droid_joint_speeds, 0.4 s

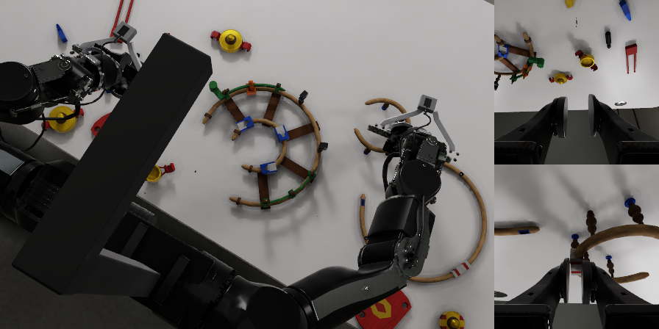R joints 50 24 -57 37 57 7 -40, 471 -221 54, 50 7 -86, -15 99 0, 14. L joints 3 -79 18 124 -74 29 41, 265 276 200, 57 -3 -82, 5 100 0, 26. Camera 38 -107 1193, 18 11 -98, 53 -85 0

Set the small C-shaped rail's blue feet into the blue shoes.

[0.04, 0.23, 0.04, 0.57, 0.09, -0.22, -0.36, 1.00, 0.00, 0.00, 0.00, 0.00, 0.00, 0.00, 0.00, 0.69]
